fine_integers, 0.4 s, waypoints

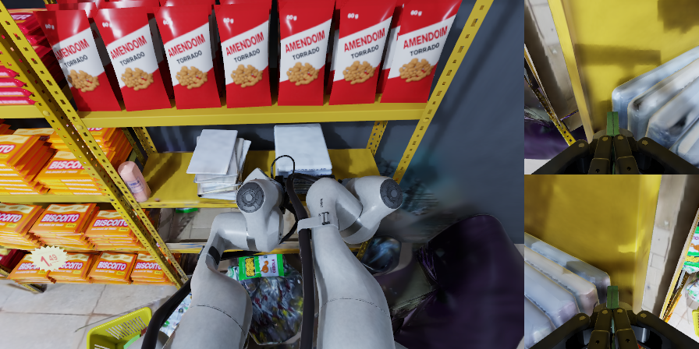R 474 -269 17, 60 24 -76, -79 7 -61, 0. L 482 -147 21, 56 -34 -76, 79 -6 61, 0. Camera -62 -47 752, 66 -3 -75, -8 -100 -3
47398,-26866,1736,-17557,17392,-3679,0,48166,-14665,2072,18809,15723,2957,17

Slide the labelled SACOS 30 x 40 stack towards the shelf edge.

49694,-27441,1803,-17517,17353,-3709,45,50627,-15250,2060,18777,15699,3024,41
